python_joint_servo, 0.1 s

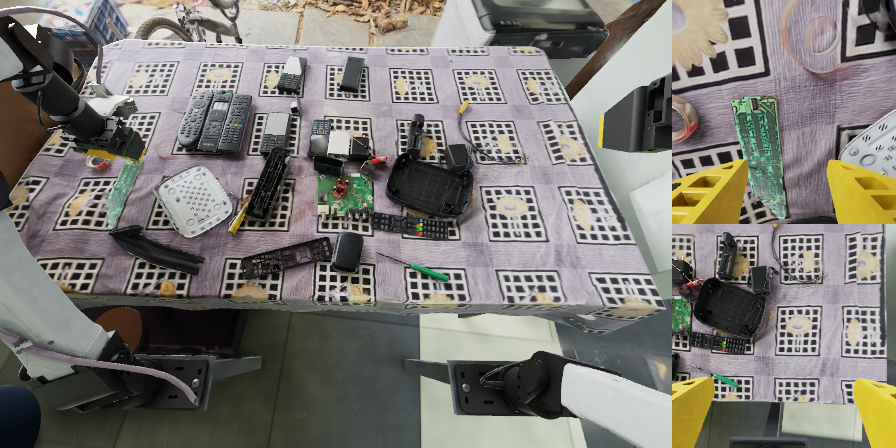R joints -14 77 97 -83 -6 -12, 275 -358 308, 46 0 -89, 0 -100 0, 94. L joints 19 129 110 -69 1 25, 423 452 70, 4 0 -100, -10 -99 0, 51. Camera 54 -5 542, 42 0 -91, 2 -100 0
right.servo_j([-0.236, 1.349, 1.694, -1.456, -0.102, -0.203])
right.gripper.move(0.094)
left.servo_j([0.328, 2.250, 1.924, -1.207, 0.025, 0.432])
left.gripper.move(0.051)

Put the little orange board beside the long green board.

left.servo_j([0.226, 2.130, 1.843, -1.203, 0.034, 0.376])
left.gripper.move(0.050)
